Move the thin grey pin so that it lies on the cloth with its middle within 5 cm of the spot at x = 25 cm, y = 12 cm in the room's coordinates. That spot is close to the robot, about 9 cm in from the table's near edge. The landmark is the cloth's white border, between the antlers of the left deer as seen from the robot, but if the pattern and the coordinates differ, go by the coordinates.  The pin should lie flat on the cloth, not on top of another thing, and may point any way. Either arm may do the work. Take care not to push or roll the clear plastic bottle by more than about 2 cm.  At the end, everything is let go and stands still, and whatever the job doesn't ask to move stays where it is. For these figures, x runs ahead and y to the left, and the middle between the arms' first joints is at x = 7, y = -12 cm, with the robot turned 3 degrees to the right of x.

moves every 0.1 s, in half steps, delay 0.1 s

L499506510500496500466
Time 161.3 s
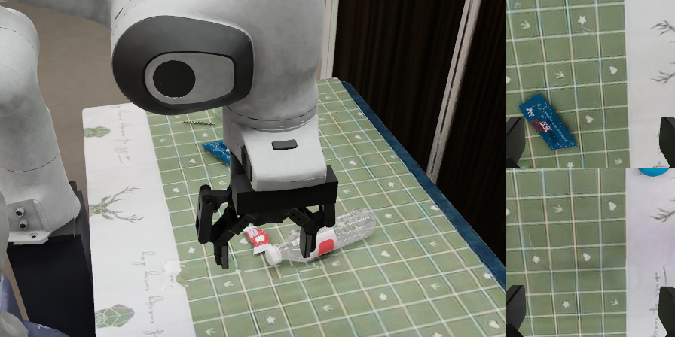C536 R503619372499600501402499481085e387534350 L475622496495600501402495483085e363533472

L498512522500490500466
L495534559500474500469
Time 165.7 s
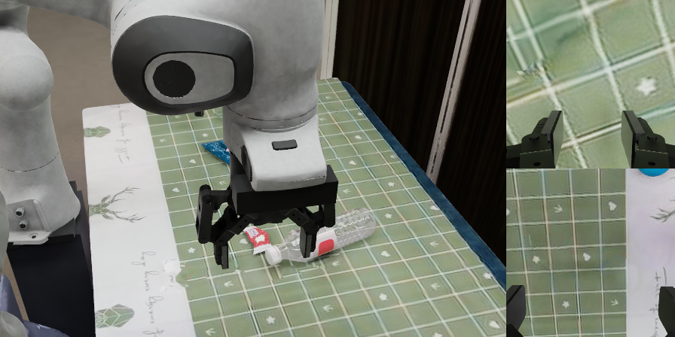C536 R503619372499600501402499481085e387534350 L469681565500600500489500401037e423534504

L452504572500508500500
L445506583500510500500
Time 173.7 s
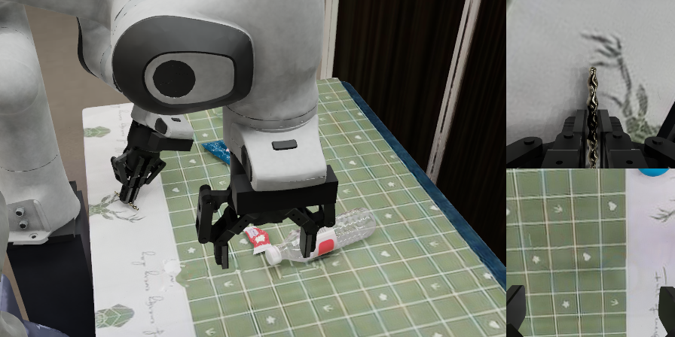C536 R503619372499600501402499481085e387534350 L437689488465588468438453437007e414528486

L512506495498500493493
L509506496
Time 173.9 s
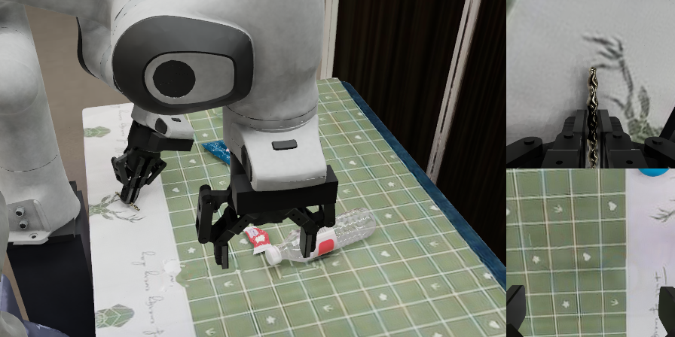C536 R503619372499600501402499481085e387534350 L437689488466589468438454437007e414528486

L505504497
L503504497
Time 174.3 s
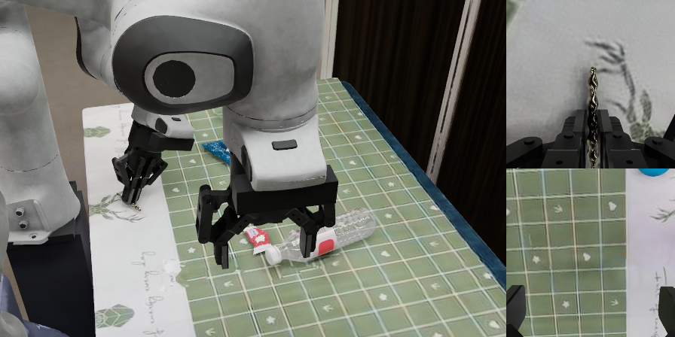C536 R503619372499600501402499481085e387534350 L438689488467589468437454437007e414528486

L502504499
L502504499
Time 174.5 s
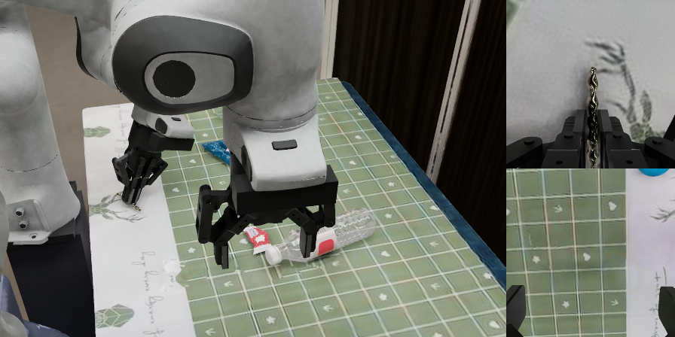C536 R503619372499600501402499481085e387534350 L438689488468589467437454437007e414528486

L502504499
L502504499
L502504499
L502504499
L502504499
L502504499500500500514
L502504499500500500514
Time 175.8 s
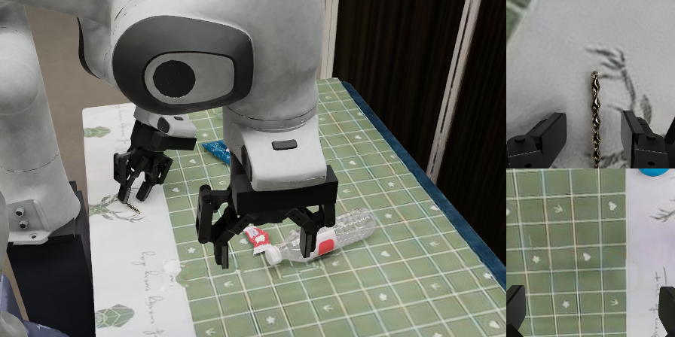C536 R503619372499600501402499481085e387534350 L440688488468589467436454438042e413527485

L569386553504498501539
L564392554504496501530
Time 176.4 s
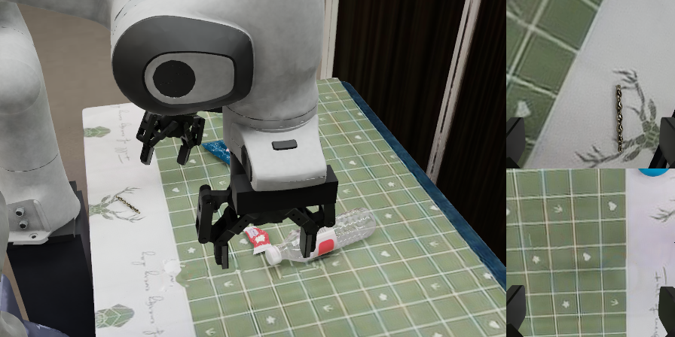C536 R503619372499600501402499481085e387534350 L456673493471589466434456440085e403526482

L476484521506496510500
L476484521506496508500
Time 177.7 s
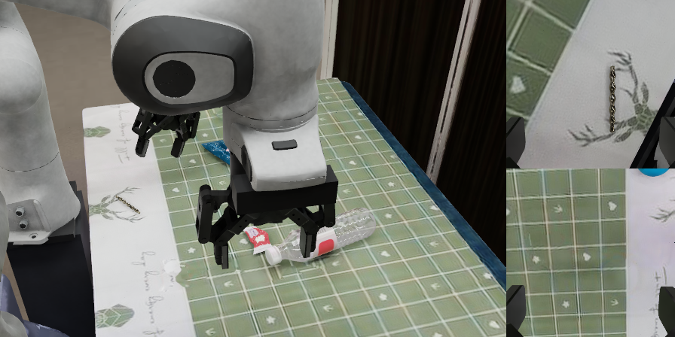C536 R503619372499600501402499481085e387534350 L453670496468589468437454437085e400526481

L501504498
hold
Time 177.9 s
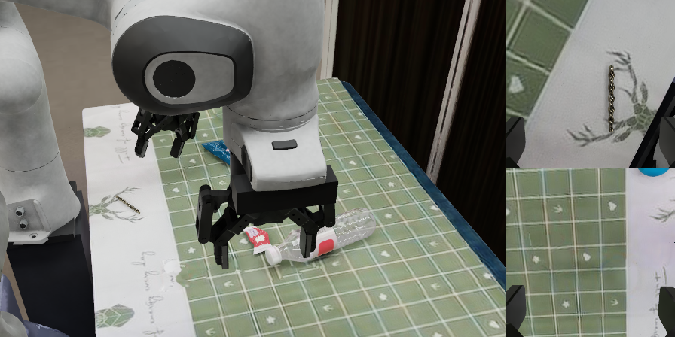C536 R503619372499600501402499481085e387534350 L452670496467589468437454437085e400526481

hold
hold
L502502499
L502502499
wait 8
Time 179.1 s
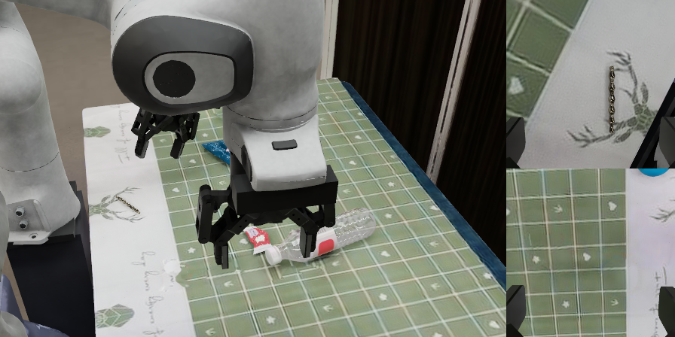C536 R503619372499600501402499481085e387534350 L452670496467589468437454438085e400526481

done
